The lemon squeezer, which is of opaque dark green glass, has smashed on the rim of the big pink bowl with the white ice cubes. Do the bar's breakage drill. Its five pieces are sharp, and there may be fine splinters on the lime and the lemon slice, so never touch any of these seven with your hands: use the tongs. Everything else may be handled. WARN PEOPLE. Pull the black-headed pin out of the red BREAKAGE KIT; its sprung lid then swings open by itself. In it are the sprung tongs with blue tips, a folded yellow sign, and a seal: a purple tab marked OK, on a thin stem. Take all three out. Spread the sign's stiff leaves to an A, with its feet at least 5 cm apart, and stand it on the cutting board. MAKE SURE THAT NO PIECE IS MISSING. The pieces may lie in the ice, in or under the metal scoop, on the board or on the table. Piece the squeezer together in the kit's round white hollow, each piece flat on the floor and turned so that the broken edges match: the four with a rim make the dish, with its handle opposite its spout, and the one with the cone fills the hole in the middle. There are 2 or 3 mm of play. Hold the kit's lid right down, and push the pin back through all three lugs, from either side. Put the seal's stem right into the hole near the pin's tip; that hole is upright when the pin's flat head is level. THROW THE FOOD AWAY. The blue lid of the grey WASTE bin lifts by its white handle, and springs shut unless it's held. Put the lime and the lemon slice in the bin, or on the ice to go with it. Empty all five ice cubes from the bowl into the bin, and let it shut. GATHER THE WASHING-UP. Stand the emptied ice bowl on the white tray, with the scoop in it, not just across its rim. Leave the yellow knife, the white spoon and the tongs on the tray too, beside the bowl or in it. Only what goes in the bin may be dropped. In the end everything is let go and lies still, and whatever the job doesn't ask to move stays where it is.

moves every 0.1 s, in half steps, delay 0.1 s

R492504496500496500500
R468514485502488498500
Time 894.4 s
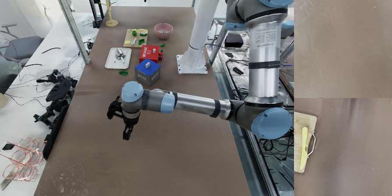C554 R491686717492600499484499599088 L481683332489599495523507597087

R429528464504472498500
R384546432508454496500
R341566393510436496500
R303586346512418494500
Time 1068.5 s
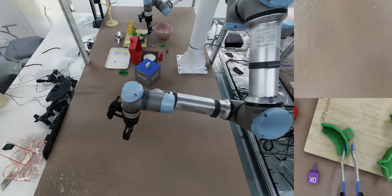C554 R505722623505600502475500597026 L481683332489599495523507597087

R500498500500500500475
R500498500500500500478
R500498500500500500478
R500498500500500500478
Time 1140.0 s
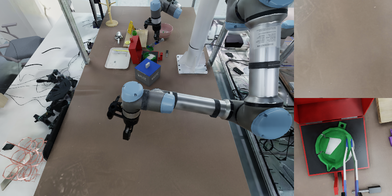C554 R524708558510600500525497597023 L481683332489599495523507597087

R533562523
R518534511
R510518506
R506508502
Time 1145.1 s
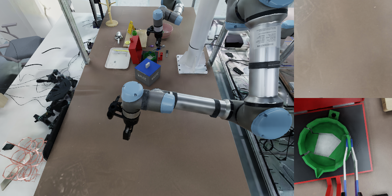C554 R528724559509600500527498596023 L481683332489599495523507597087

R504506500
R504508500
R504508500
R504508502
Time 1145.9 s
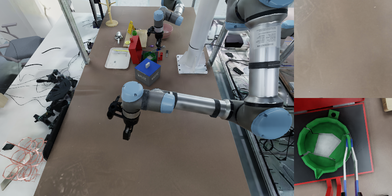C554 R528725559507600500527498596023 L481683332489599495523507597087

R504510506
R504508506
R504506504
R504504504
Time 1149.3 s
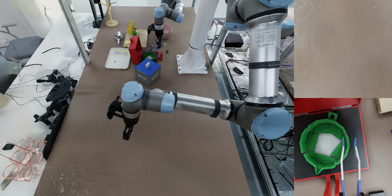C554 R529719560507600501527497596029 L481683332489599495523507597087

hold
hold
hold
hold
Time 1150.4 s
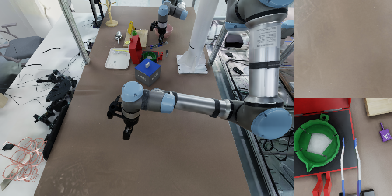C554 R533716566499600505526495596029 L481683332489599495523507597087

R513488528504498508500
R506496514
R504498508
R502500504
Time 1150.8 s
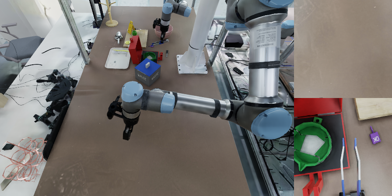C554 R535714570494600507525494597029 L481683332489599495523507597087

R502502504
R502502504
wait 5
R502508506500500502500
R511530520502498508500
R525558541506496514500
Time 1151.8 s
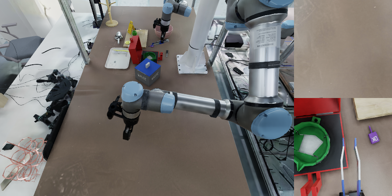C554 R535714571494599508525494597029 L481683332489599495523507597087

R542588567509492524500
R557610590511490532500
R569618610509488540500
R576612622505486544500
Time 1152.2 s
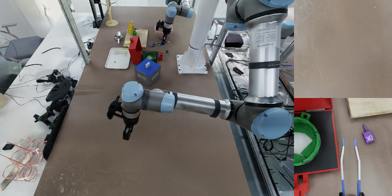C554 R540724579485598511523493597029 L481683332489599495523507597087

R576596628501484546500
R572572624497482546500
R563548612495482542500
R551528594493484536500
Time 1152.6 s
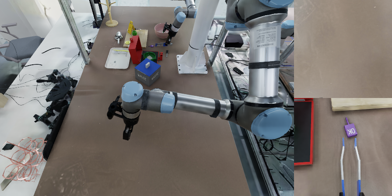C554 R549737593466594511518495598029 L481683332489599495523507597087

R538514569493488528500
R523506543495492518500
R513502524496496510500
R506500512498498506500
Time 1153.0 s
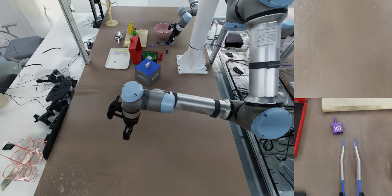C554 R554739603454589507513499599029 L481683332489599495523507597087

R502500506
hold
hold
hold
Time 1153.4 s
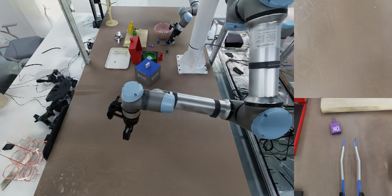C554 R555739604453588506512500599029 L481683332489599495523507597087

hold
R500504498500500500509
R500510498500500500509
R500514500500500500509
R500516500500500500509
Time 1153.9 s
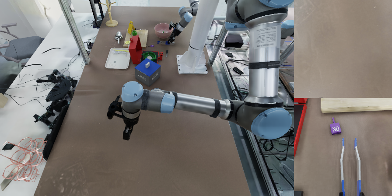C554 R555740604453588506512500599033 L481683332489599495523507597087

R500516498
R500514498
R500514498
R498512498
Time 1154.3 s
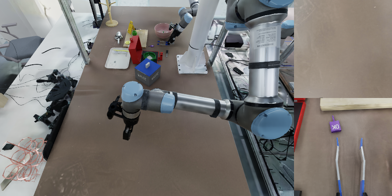C554 R555741604453588506512500599038 L481683332489599495523507597087

R498512500
R498512500
R498510500
R500510500
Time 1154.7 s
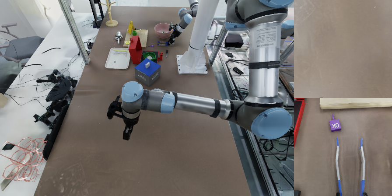C554 R555743604452588506512500599038 L481683332489599495523507597087

R500510498
R500510498
R500510498
R498510498
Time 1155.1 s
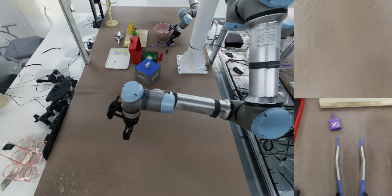C554 R555744604452588506512500599038 L481683332489599495523507597087

R498508500
R498508500
R498508500
R498508498
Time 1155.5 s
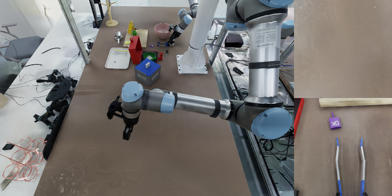C554 R555745604452588506512500599038 L481683332489599495523507597087

R500506498
R500504498
hold
R500502500500500500525
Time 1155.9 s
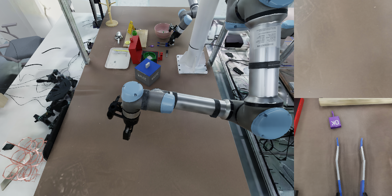C554 R555745604452588506512500599038 L481683332489599495523507597087

R500502500500500500525
R500502500500500500525
R500500500500500500524
R498500500500500500510
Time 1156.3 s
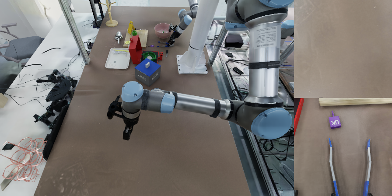C554 R555745604452588506512500599058 L481683332489599495523507597087

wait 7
R500498500500500510500
R500496500503500520500
R500498500505500534500
R502500500505500542500
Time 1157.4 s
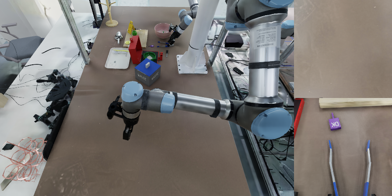C554 R554745604449586506513500599063 L481683332489599495523507597087

R502502498505498540500
R502502498503498534500
R502504498503498528500
R502506498503498522500
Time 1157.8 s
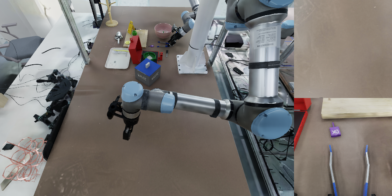C554 R554745604436577508513500599063 L481683332489599495523507597087

R502506498503500520500
R502506498502500516500
R502504498500500510500
R502502498500500506500
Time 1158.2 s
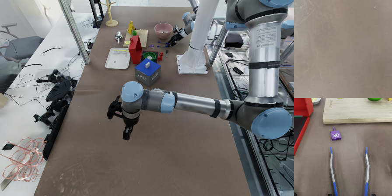C554 R554746604430571509512500599063 L481683332489599495523507597087

hold
hold
hold
hold
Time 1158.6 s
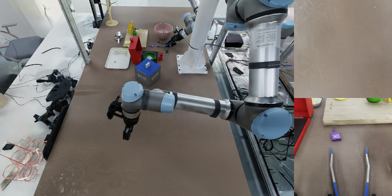C554 R554746604429570509512500599063 L481683332489599495523507597087

R502500500500498500465
R502500500500498500465
R502500500500500500465
hold
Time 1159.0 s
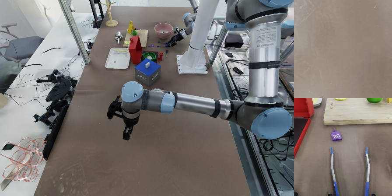C554 R554746604429570509512500599055 L481683332489599495523507597087

R500500502500500500480
R500500504500500500494
hold
hold
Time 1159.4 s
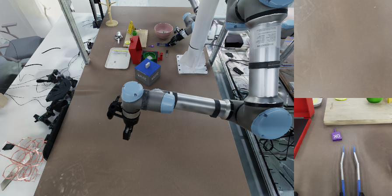C554 R554746604429569509512500599029 L481683332489599495523507597087

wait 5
R500488498
R500476498
R500476498
R500468498
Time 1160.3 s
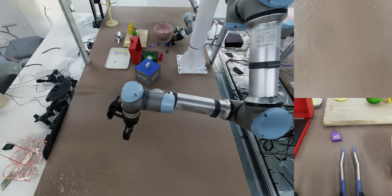C554 R554745604429570508512500599029 L481683332489599495523507597087

R500462500
R500458500
R500456500
R500456498
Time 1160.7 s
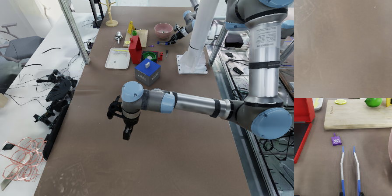C554 R554741604429570508512500599029 L481683332489599495523507597087

R500458498
R500468498
R498478498
R498488500
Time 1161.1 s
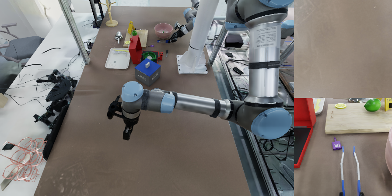C554 R555736604429570508512500599029 L481683332489599495523507597087

R498494500
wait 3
R502488500502500498500
R504462504504500494500
R510422512510500488500
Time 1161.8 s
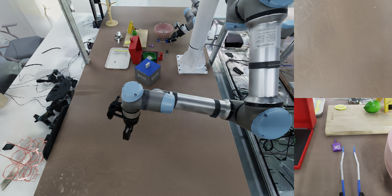C554 R554735604429570509512500599029 L481683332489599495523507597087

R513380526513502480500
R515344540517502473500
R514320556519502471500
R512312568521502469500
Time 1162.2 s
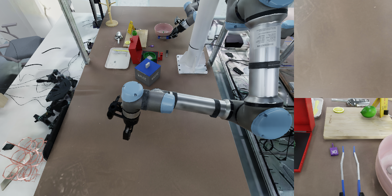C554 R556722606434574512512494599029 L481683332489599495523507597087

R508326572519500471500
R506362564515500478500
R503408546510500486500
R501446530506500492500
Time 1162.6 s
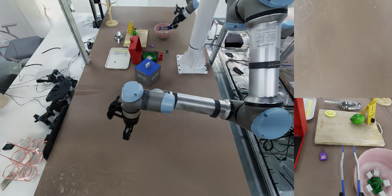C554 R557702614443580519512485598029 L481683332489599495523507597087

R500472516
R500488508
R500494504
hold
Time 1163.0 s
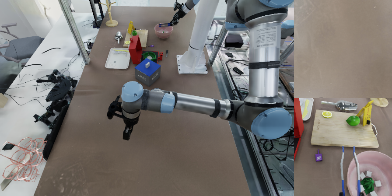C554 R557697617445581520511484598029 L481683332489599495523507597087

hold
R500502504
R500508510502500496500
R501514522506500490500
R499524536508502484500
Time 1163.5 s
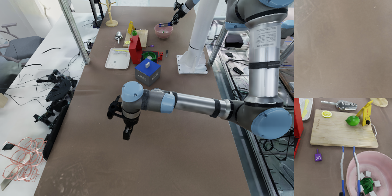C554 R557697617445581520511483598029 L481683332489599495523507597087

R498532552511500478500
R498540564511500474500
R500544576511498468500
R503546582509496462500
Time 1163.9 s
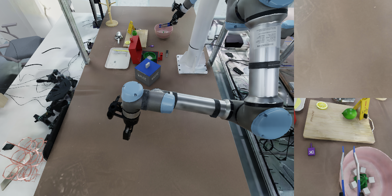C554 R557700623452585524510478597029 L481683332489599495523507597087

R505544588507492458500
R507538590503488456500
R511532590497484454500
R513522588491480454500
